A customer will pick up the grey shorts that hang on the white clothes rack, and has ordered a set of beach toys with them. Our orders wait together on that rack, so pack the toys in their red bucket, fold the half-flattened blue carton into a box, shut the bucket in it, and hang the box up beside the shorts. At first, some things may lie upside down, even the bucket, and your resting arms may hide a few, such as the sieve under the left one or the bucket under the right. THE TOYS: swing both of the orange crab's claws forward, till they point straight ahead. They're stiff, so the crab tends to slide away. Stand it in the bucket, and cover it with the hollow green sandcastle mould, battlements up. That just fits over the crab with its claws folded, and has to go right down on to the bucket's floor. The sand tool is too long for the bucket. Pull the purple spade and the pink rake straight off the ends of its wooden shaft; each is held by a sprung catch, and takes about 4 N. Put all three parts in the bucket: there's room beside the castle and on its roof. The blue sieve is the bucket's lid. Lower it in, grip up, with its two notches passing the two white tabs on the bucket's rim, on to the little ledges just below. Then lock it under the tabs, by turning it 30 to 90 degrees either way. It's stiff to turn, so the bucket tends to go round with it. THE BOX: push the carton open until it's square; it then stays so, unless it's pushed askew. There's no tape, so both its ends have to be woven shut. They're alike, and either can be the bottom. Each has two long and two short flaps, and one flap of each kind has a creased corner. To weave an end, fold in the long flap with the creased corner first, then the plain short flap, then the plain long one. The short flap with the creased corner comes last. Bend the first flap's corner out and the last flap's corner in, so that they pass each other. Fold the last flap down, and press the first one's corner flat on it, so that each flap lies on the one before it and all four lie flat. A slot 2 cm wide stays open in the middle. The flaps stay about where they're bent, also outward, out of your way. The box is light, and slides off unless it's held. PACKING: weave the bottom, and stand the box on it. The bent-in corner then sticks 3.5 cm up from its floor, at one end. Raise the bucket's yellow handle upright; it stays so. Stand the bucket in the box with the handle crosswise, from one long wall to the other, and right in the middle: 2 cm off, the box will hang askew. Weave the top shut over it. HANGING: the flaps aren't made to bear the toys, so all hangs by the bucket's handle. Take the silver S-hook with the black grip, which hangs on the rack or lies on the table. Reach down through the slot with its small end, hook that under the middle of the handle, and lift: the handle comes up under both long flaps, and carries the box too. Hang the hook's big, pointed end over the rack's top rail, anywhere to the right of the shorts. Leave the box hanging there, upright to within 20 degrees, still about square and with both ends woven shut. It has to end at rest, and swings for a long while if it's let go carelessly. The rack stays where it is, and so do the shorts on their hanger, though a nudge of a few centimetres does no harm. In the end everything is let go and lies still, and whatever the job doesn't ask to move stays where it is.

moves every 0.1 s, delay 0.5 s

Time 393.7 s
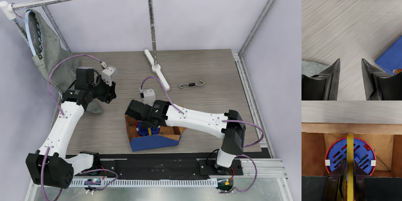C560 R491700341486583554599506516010 L450686371544565562582499443035

R519500501503502494491
R519500501503502494491
R520500501503502494491
R519500501503502494491
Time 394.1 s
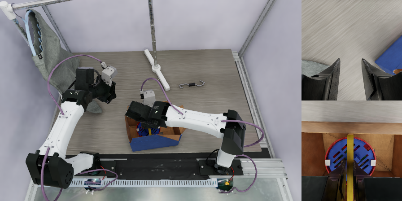C560 R492701341486583554599505516010 L450686371544565562582499443035

R515497501503502495491
R512496501502501497491
R511496500502501497491
R511497500502501497491
R511497500501501497491
